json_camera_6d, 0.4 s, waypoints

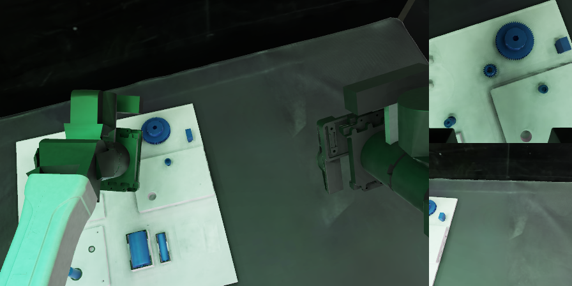R 186 17 563, -23 -37 90, 95 -30 12, 73. L -159 71 707, 5 1 100, 100 6 -5, 27. Camera 757, -2 -42 -91
{"right": {"position": [0.186, 0.017, 0.563], "rotation": [-0.227, -0.879, -0.419, 0.945, -0.302, 0.122], "gripper": 0.073}, "left": {"position": [-0.159, 0.071, 0.707], "rotation": [0.064, -0.998, 0.010, 0.997, 0.063, -0.047], "gripper": 0.027}}

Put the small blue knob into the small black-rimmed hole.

{"right": {"position": [0.186, 0.017, 0.563], "rotation": [-0.228, -0.880, -0.417, 0.945, -0.303, 0.122], "gripper": 0.073}, "left": {"position": [-0.107, 0.047, 0.735], "rotation": [0.115, -0.992, -0.052, 0.990, 0.119, -0.079], "gripper": 0.027}}
